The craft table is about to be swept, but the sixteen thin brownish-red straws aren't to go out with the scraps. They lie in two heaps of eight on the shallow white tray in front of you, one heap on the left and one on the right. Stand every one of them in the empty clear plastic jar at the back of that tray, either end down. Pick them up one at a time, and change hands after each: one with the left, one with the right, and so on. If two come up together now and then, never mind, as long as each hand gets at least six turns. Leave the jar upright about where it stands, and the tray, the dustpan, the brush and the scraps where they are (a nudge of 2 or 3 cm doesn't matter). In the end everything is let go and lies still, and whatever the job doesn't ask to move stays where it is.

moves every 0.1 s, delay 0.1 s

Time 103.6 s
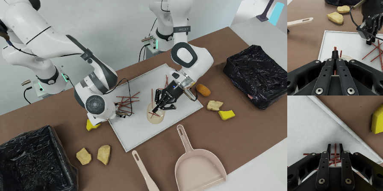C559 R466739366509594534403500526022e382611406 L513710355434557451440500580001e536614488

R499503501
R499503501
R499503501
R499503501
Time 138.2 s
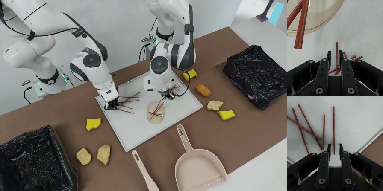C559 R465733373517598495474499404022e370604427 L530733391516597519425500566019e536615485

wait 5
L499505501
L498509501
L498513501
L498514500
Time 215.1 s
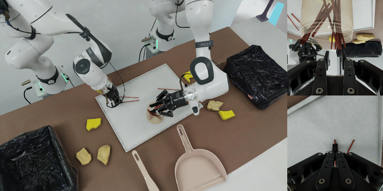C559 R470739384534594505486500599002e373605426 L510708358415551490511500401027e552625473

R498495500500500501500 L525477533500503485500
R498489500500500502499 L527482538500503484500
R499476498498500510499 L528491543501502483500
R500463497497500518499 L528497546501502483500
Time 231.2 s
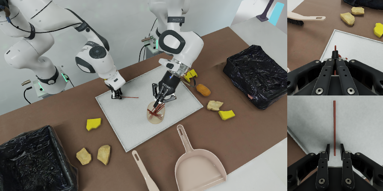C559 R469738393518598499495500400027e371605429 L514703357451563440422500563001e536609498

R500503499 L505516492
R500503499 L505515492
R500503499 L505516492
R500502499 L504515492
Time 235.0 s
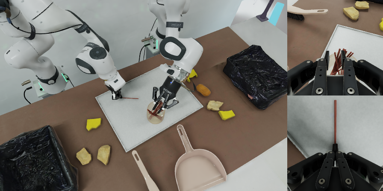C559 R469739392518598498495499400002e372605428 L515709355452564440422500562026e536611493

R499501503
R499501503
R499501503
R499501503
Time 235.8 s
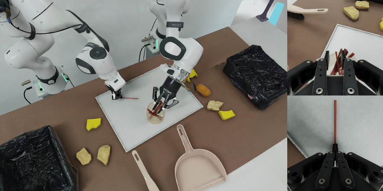C559 R469739392518598498495499400002e372605428 L516710356452565440422500562026e537611494

R499501503 L510474515503501499500
R499501503 L513469521504502499500
R499494503501500502499 L516470527505502499500
R499487503501500503499 L518472530505502499500
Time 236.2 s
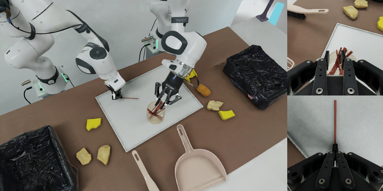C559 R469739392518598498495499400002e372605428 L519703359454568443422499563026e537609499

R500475501502500511499 L519476531506503499500
R501462499502501518499 L519479532506503499500
R506445492503506522499 L520481531506503499500
R513434485505511523499 L520482531506503498500
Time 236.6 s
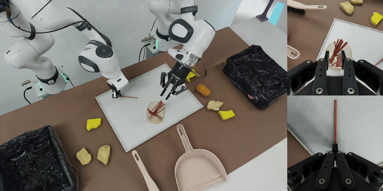C559 R467735394505600501494501400002e373605428 L525695367454572449424497565026e539606509

R521429478508520517499 L520483531506503498500
R528431473510528512499 L520483531506503498500
R533439471513535505499 L520483531506502498500
R535445473515539499499 L521484531506502498500
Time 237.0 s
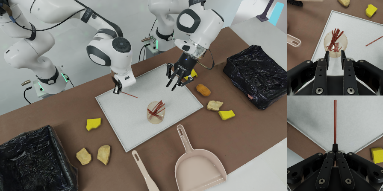C559 R470716388488599508473505404002e375606425 L532690377454577455425494566026e541605517

R536450476518542496499 L521484531506503498500
R535451479519544495499 L521485531506503498500
R536452481521544496499 L522485530506503498500
R537453483522544497499 L522486530506503498500
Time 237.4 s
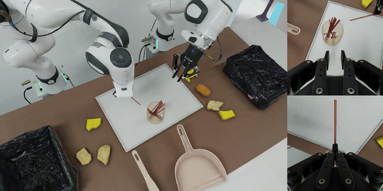C559 R480703379500596530430521432002e380608417 L539686387456582463427491568026e541605525

R539455484524544498499 L521486530506503498500
R541456485526543500499 L521486529506503498500
R542458486528541502499 L522486528505502498500
R544459487530540503499 L522486528505502498500
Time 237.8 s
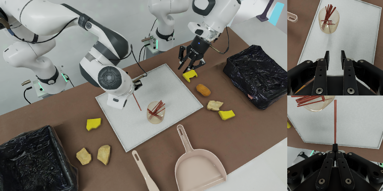C559 R488695375515588545409530472002e383610411 L546683396456585470428488569026e541605530

R547461489531538505499 L520487524503502498500
R549462490533537506499 L516489520
R553465495533533507499 L509491511
R555467499533530508499 L504495504
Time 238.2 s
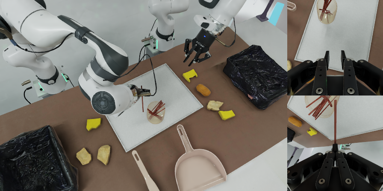C559 R501688371532573560405524522002e387614403 L552681404458587473429486569026e540605534

R553471505529524506499 L500497500
R551474510525518505499 L499498499
R543476513517511502499 L499498499
R537478514512507500499 L499498499
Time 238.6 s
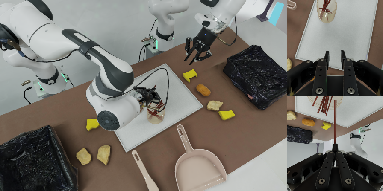C559 R514686372543558569414503551002e393620397 L553680405458587474429486569026e540605535

R526478511506504498499 L499498499
R519478507503502497499 L499498499
R513478504501501496499 L499498499
R511478503500501496499 L500498499
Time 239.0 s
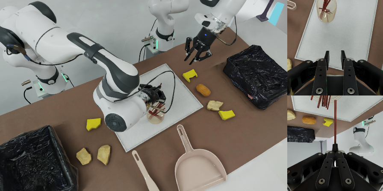C559 R519686374544554571416497554002e395622395 L552680405458587474429486569026e540605535

R511479503500501495499 L500498499
R510480503500501495499 L500498499
R508483503500500496499 L500498499
R504489502 L500499499
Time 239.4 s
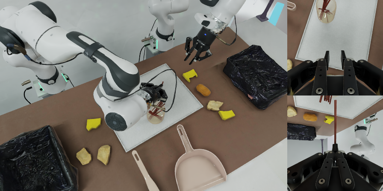C559 R521682375546552572417498555002e396622396 L552680405458587473429487570026e540605535

R501494501
R498498500
R497500500
R497500500
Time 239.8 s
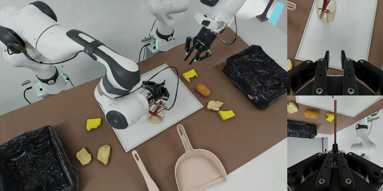C559 R522680375547552571417500555002e396622396 L552680405458587473429487570026e540605535

R497500501
R497500502
R497500502
R497500502
R497500502
R498501501
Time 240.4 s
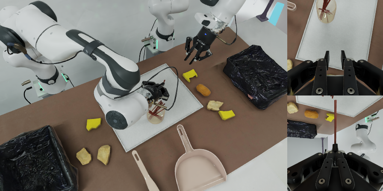C559 R522680375547552571417500555002e396622396 L552679405458587473429487570026e540605535

R498501501
R498501501
R498501501
hold
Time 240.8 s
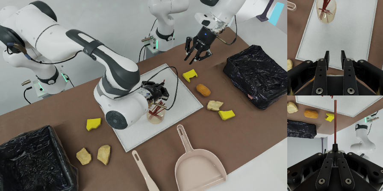C559 R522680375547552572416500555002e396622396 L552679405458587473429487570026e540605535

hold
hold
hold
hold
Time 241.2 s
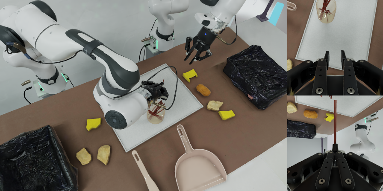C559 R521680375547552572416500555002e396622396 L552679405458587473429487570026e540605535

hold
R500511497
R499522495
R497535493
R498545490
R500538491
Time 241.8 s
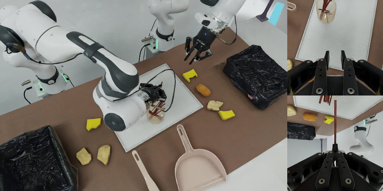C559 R519686375546552572416500554002e396622396 L552679405458587473429487570026e540605535

R502538490
R503536490
R503534490
R504524492
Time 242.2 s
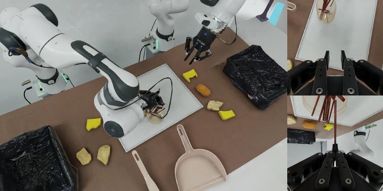C559 R518696373546553571416500554002e397624394 L552679405458587473429487570026e540605535

R504521492
R504518492
R504518492
R504518493
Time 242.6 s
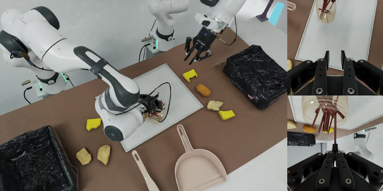C559 R517702372546553572416500554002e398625393 L552680405458587473429487570026e540605535

R505517493
R505513493
R505512493
R505512493
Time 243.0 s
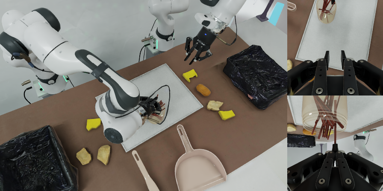C559 R516706372546553572416500554002e398626392 L552679405458587473429487570026e540605535

R505513493
R506512494
R506510495
R507507495
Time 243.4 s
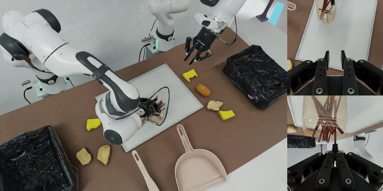C559 R516708371546553572416500554002e399627392 L552680405458587473429487570026e540605535

R507506495
R507505495
R507505495
R506504496
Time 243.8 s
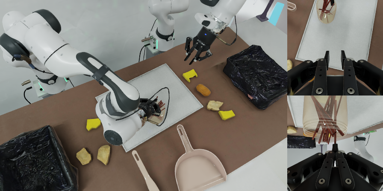C559 R516709371546553571416500555002e399627391 L552680405458587473429487570026e540605535

R506502497
R505500497
R505498498
R503498499
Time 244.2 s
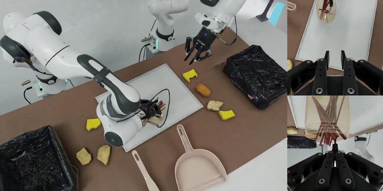C559 R517710370547552571416500555002e399628390 L552680405458587473429487570026e540605535

hold
hold
hold
hold
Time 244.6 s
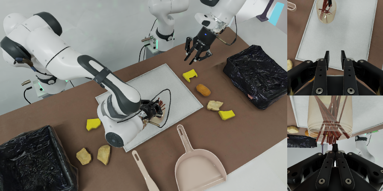C559 R518709370547551572416500555002e400628390 L552680405458587473429487570026e540605535

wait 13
R498500500499500501525
R498500500499500501525
R498500500499500501524
R499500500499500501511
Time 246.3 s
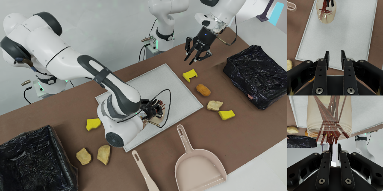C559 R518709370547552572416500555021e400628390 L552680405458587473429487570026e540605535

hold
hold
hold
hold
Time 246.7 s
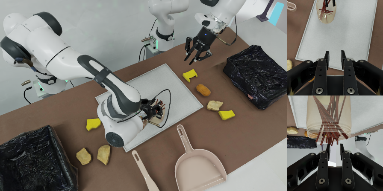C559 R518710370547552571416499555026e400628390 L552680405458587473429487570026e540605535

hold
hold
hold
R495491499498501500500
R491481497497502501500
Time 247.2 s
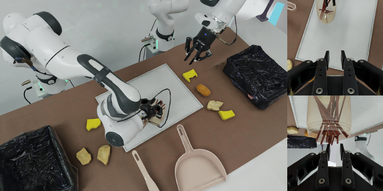C559 R518709370547552571416500555026e399627391 L552680405458587473429487570026e540605535

R479466494493503503500
R468454491489504504500
R457449489487505505500
R450448489486506505500
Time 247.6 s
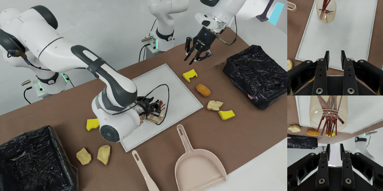C559 R512698366546560565418502557026e393621396 L552680405458587473429487570026e540605535

R446453490485507506500
R444459489485507506500
R444464488484507506500
R445466487484507505500
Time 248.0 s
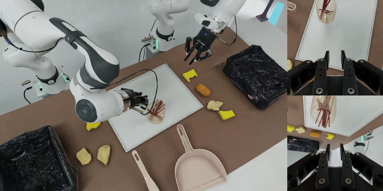C559 R499684362545571553420506560026e383612406 L552680405458587473429487570026e540605535

R445468486484507505500
R445469486484508505500
R448473487485507505500
R451477488487506504500
